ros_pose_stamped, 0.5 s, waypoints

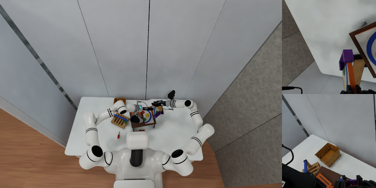R 493 -109 270, 34 73 -59, 70 -62 -37, 26. L 441 -92 261, 35 -67 -66, 35 75 -57, 11. Camera -158 -34 1384, 55 3 -83, 4 -100 -1
right_pose: {position: {x: 0.4929, y: -0.1088, z: 0.2700}, orientation: {x: -0.842, y: -0.292, z: -0.315, w: 0.326}}
right_gripper: {position: 0.0256}
left_pose: {position: {x: 0.4410, y: -0.0917, z: 0.2611}, orientation: {x: 0.106, y: 0.905, z: -0.340, w: 0.232}}
left_gripper: {position: 0.0109}

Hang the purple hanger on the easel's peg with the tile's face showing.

right_pose: {position: {x: 0.4924, y: -0.1082, z: 0.2699}, orientation: {x: -0.842, y: -0.292, z: -0.314, w: 0.326}}
right_gripper: {position: 0.0000}
left_pose: {position: {x: 0.4351, y: -0.0939, z: 0.2529}, orientation: {x: 0.092, y: 0.892, z: -0.345, w: 0.276}}
left_gripper: {position: 0.0000}
